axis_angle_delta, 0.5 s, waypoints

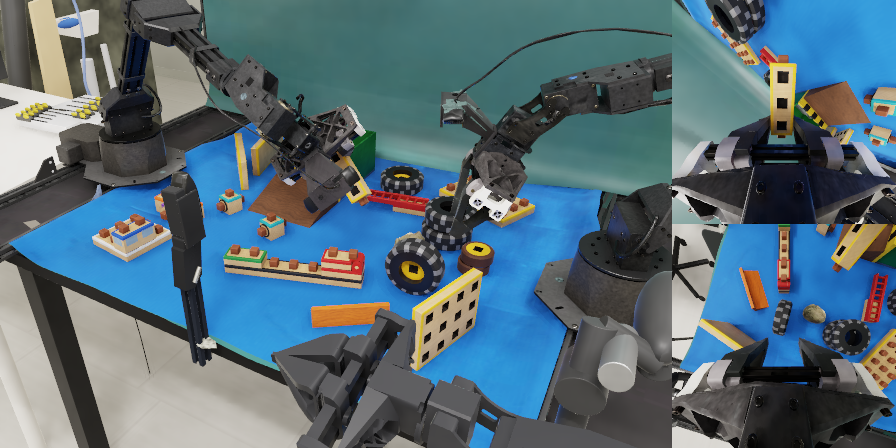R -71 -250 133, -16 47 -87, 95 32 0, 48. L 8 -14 144, 80 -3 -59, -42 68 -60, 31. Camera -777 -448 546, 75 42 -51, 49 -87 0

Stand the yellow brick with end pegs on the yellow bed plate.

right position: 0.0 0.0 0.0; rotation: 0.92 -0.13 0.36 0.3; gripper: 4.8
left position: -1.4 1.5 5.5; rotation: 0.49 -0.63 -0.60 52.9; gripper: 0.0
